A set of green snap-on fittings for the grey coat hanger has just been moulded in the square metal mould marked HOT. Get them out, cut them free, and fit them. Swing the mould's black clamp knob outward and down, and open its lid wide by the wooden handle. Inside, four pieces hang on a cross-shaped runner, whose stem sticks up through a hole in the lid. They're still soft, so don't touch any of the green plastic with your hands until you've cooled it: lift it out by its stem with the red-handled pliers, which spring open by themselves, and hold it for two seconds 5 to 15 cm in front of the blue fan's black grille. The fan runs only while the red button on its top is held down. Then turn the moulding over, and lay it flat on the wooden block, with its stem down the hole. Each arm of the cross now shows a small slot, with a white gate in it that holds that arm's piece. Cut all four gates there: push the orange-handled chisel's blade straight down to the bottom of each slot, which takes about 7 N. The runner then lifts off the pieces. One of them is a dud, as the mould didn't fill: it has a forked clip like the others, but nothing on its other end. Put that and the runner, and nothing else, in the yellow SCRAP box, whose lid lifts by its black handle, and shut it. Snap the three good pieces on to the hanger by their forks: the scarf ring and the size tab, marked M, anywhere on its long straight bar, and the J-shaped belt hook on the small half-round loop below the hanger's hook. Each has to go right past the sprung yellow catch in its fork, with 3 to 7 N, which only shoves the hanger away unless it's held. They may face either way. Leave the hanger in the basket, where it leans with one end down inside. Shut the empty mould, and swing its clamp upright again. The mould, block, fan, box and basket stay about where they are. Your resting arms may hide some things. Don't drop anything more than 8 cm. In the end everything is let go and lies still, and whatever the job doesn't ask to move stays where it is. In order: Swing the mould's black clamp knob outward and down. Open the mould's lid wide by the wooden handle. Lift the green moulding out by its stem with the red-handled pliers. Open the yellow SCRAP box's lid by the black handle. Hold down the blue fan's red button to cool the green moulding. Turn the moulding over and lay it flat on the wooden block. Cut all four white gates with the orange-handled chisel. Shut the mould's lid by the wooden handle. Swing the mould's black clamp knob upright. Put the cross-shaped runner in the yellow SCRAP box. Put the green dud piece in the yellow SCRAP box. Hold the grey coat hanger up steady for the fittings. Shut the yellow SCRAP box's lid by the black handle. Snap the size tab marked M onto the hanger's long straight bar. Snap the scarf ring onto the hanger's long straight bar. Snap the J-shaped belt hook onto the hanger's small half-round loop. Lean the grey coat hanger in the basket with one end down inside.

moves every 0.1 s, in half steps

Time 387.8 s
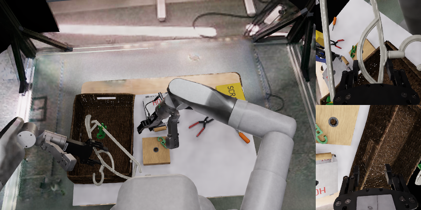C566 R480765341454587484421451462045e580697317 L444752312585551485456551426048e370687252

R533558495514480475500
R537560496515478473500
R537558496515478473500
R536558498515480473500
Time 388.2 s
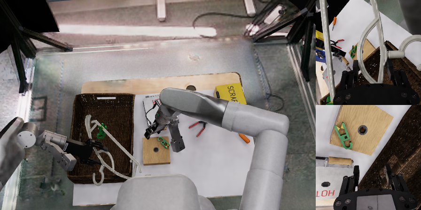C566 R488778340475596490421474444045e576698318 L444752312585551485456551426048e370687252

R520536496508488485500
R519532494505490486500
R524536498510488483500e481490506
R522538496508486483500e479488508
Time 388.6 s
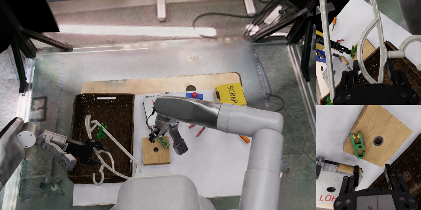C566 R493785339487599494424486436045e573698319 L444752312585551485456551426048e370687252

R514520499505492490500
R512516501505494492500
R514520501505494490500
R512520497505492492500
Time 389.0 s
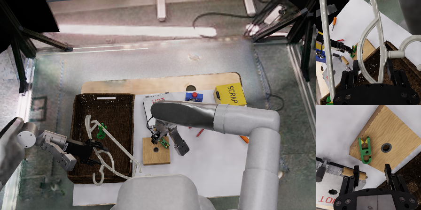C566 R495788340493600496426492433045e571697320 L444752312585551485456551426048e370687252

R510518497503494492500e487486505
R511516495503496494500e485482507
R510512501505494492500
R512514501505494492500
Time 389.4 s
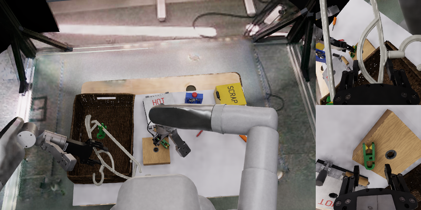C566 R497791339498600499429498429045e568695321 L444752312585551485456551426048e370687252

R506512501503496494500
R506508501
R502504500e496492502
R502504500e496492502
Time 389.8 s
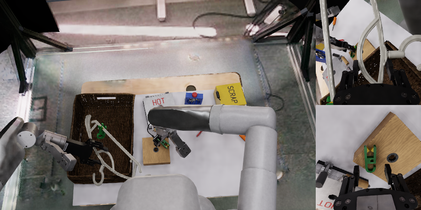C566 R497792339499600500430499428045e567695321 L444752312585551485456551426048e370687252

hold
hold
R502512502
R502522502
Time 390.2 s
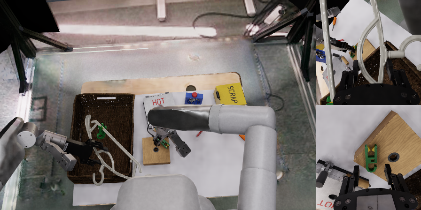C566 R497793340499600500430500429045e567695321 L444752312585551485456551426048e370687252

R504524500
R502520498
R502518498e492496501
R502516498e490492503
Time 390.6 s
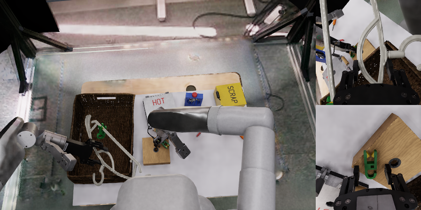C566 R497797339499600499430499429045e566696321 L444752312585551485456551426048e370687252

R504512504
R502514504
R500512500
R502508498
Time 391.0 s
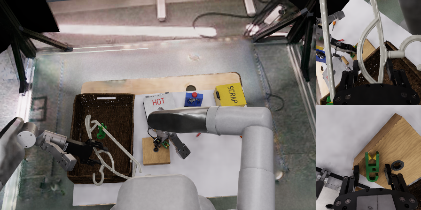C566 R498799339500600500430500429045e565696321 L444752312585551485456551426048e370687252

R502504500
R502504500
hold
hold
hold
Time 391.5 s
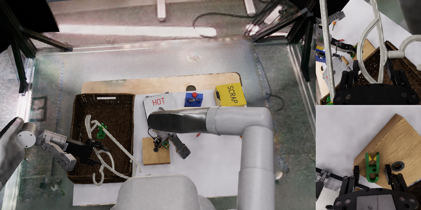C566 R498800339500600500430500429045e565696321 L444752312585551485456551426048e370687252

R500500500500502500460
R500500500500502500460
R500500500500500500468
R500500500500500500480
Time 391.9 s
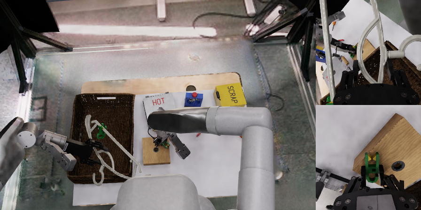C566 R498800340500600500430500429021e565696321 L444752312585551485456551426048e370687252

R500500500500500500480
R500500498500500500480
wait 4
R500494500
R500488500
R502482502
R502478502
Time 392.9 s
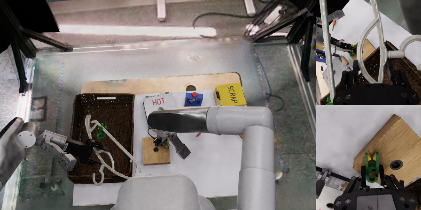C566 R498798339500600500430500429021e565695321 L444752312585551485456551426048e370687252

R500484504500540500490
R500492504500580500490e504492500
R504498504500592500490
R504498502500592500490
